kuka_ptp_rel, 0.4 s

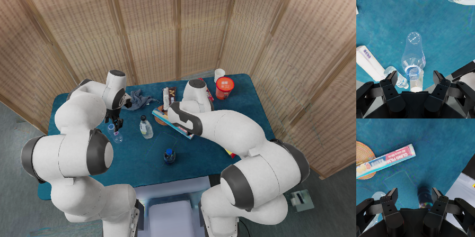R joints 16 -16 3 -150 13 130 25, 368 -90 203, -10 14 -99, -86 -51 2, 65. L joints 9 -3 -11 -136 17 115 -12, 411 295 190, -29 29 -91, -71 -70 0, 70. Camera -142 -26 1190, 50 -3 -87, -5 -100 1

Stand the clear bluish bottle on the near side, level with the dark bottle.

R: PTP_REL {A1 -1.66, A2 5.75, A3 -4.40, A4 6.44, A5 0.13, A6 -2.83, A7 -10.53}
R: GRIP(65.5)
L: PTP_REL {A1 0.01, A2 -0.14, A3 -0.06, A4 0.00, A5 -0.03, A6 -0.12, A7 0.03}
L: GRIP(69.9)
